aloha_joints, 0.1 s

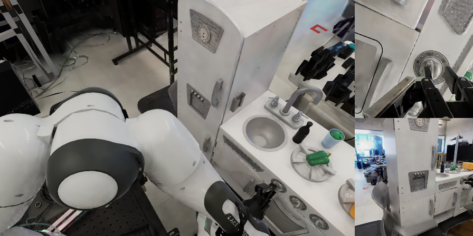R joints 3 49 -27 -115 149 115 -85, 707 -188 226, 96 15 -24, 15 44 89, 26. Camera 299 -251 987, 31 51 -80, 86 -52 0
[0.056, 0.850, -0.470, -2.007, 2.609, 1.999, -1.491, 0.30]

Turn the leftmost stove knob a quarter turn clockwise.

[0.035, 0.893, -0.454, -1.947, 2.605, 2.009, -1.463, 0.24]
